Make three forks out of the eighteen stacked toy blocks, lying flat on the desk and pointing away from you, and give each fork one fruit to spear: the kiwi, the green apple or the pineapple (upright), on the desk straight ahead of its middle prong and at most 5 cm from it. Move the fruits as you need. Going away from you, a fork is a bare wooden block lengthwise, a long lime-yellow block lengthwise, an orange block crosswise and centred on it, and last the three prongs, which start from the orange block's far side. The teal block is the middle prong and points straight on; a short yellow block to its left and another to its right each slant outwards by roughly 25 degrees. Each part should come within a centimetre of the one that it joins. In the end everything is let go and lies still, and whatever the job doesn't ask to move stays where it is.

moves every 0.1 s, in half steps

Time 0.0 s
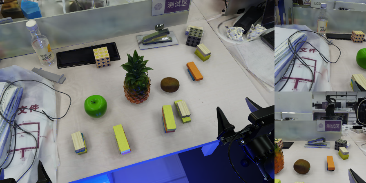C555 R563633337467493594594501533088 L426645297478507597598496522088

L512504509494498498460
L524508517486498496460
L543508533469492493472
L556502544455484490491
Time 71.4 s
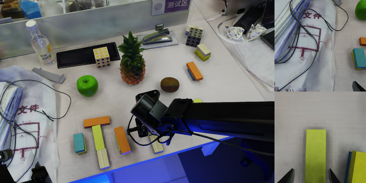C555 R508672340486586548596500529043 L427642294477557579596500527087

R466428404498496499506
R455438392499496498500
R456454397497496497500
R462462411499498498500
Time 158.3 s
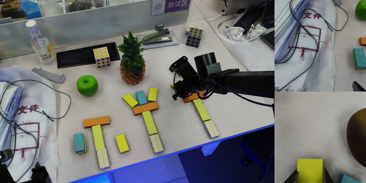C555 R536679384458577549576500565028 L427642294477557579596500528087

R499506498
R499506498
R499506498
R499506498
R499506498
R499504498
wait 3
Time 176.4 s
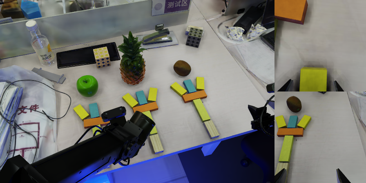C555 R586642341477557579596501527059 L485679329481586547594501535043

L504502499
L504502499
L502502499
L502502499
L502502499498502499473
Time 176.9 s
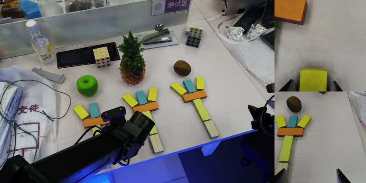C555 R586642341477557579596501527059 L485679329482586548594501535036

L505502497499502498473
L505502497499502498485
L505502497499502498487
L505502497499500498487
L505502497499500498487
L502486499
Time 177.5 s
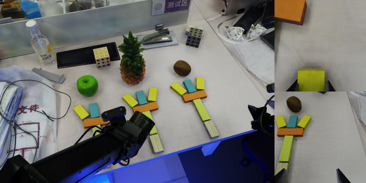C555 R586642341477557579596501527059 L485679329482586548594501535028

L502470501
L492460529499508498490
L482454559501516498490
L468466593500538500490
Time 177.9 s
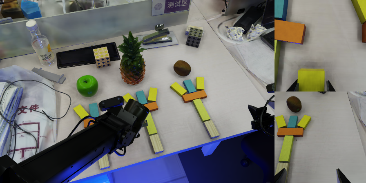C555 R586642341477557579596501527059 L483672337485586549596500529028

L463478612499556502490
L467490613498562501490
L473490607500560500490
L485498585501548498490
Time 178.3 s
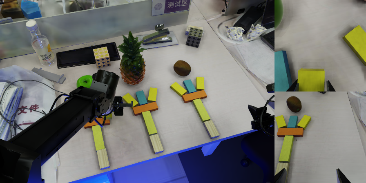C555 R586642341477557579596501527059 L474671358500587550600501498028

L490506568501536498490
L498526537501522498490
L503540513499512498490
L507536496501508498490
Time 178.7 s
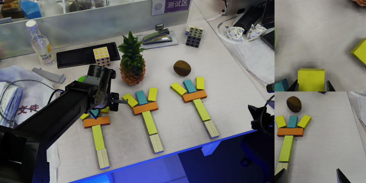C555 R586642341477557579596501527059 L472677363506587548599501486028

L507524489
L505506495
L506498500
L507498498
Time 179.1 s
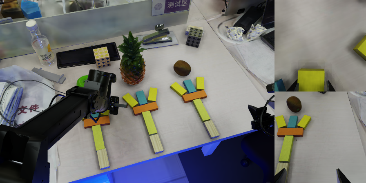C555 R586642341477557579596501527059 L472679363506587550599501485028

L507498498
L507498498
L507498498
L507498498
L507498498
L505498497
L504498499
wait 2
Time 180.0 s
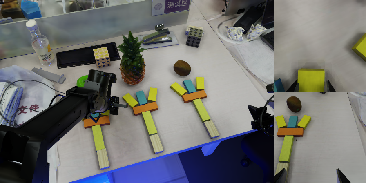C555 R586642341477557579596501527059 L472679363507587549599501485028

L502500501501500498514
L502500499501500498508
L500482492500500500505
L495464486
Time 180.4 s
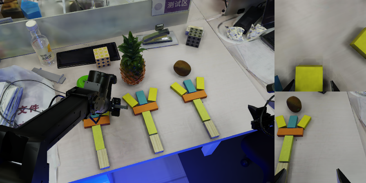C555 R586642341477557579596501527060 L472678361508587548599500484036

L482440460506494500540
L467428437509490498540
L444426416517482498537
L428432406521478500518
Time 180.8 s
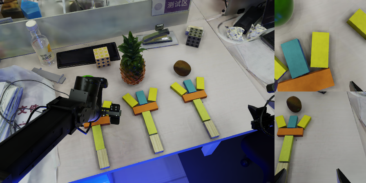C555 R586642341477557579596501527060 L466666346506584553599499489083

L419442401527474501507
L416446404529472500500
L416448404531470500500
L414448404531468500500
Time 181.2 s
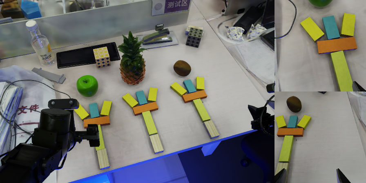C555 R586642341477557579596501527060 L451656325497574567600500505087

L415448402531468502500
L413450400528470504500
L420458406521474506500
L429464412515478506500
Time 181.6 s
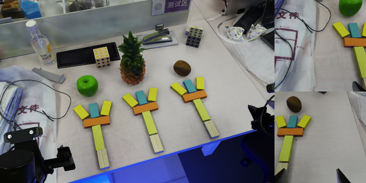C555 R586642341477557579596501527060 L437646306484561578598499521087

L442474426509484505500
L452480439505490504500
L470488459501496502500
L481492472
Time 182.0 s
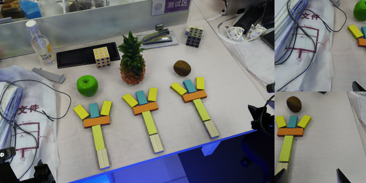C555 R586642341477557579596501527060 L428642295478557579596499527087

L491496489
L496496499
L499494504
L497494503
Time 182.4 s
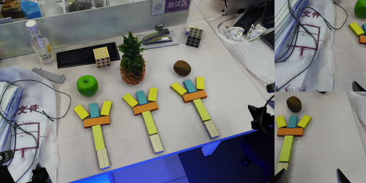C555 R586642341477557579596501527060 L428642294479557579596500527087

L497494503
L497494503
L497494503
L497494503
L497494503
L497494503
L497494503
L497494503
L498496501
L498496501
L498496501
L498496501
L498498501
L498498501
L498498501
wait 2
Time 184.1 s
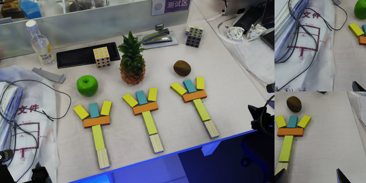C555 R586642341477557579596501527060 L428642294478557579596500527087

hold
hold
hold
hold
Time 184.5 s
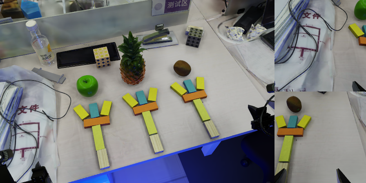C555 R586642341477557579596501527060 L428642294478557579596500527087

hold
hold
hold
hold
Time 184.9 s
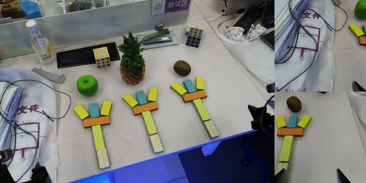C555 R586642341477557579596501527060 L428642294478557579596500527087

hold
hold
hold
hold
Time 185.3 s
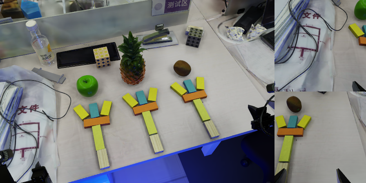C555 R586642341477557579596501527060 L428642294478557579596500527087

done
